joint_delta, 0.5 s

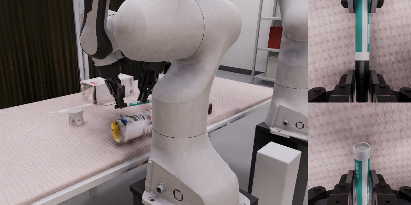R joints 23 16 10 -142 66 164 24, 420 17 55, 7 39 -92, -98 18 0, 15. L joints -4 13 -11 -145 -31 156 69, 437 107 54, -4 -25 -97, -98 17 -1, 14. Camera -364 622 376, 72 -61 -32, -64 -76 0

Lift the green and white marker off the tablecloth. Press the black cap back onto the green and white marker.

R496497501500511492487528 L504500498500495493508486
